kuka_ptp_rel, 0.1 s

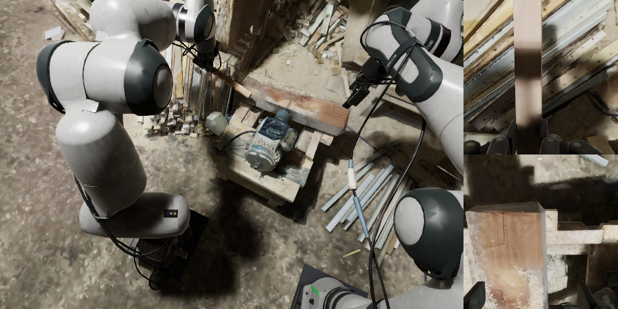R joints 22 25 -9 -87 15 103 104, 609 -94 386, -18 14 -97, -98 6 19, 89. L joints 24 24 -13 -109 5 131 -67, 611 435 269, -1 -2 -100, 96 -26 -1, 24. Camera 46 79 1093, 30 13 -95, 41 -91 0

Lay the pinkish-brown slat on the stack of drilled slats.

R: GRIP(88.7)
L: PTP_REL {A1 1.43, A2 0.58, A3 -0.27, A4 0.82, A5 -0.45, A6 -0.33, A7 5.41}
L: GRIP(0.3)
